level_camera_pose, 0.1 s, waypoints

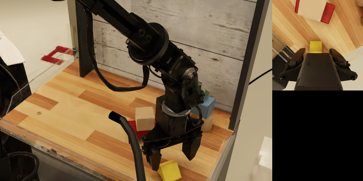R 55 419 368, -1 100 -3, 92 2 40, 50. Camera 456, 0 62 79, 100 0 0
R514605342499600497592502540050

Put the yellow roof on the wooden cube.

R513607342499600497592502540051
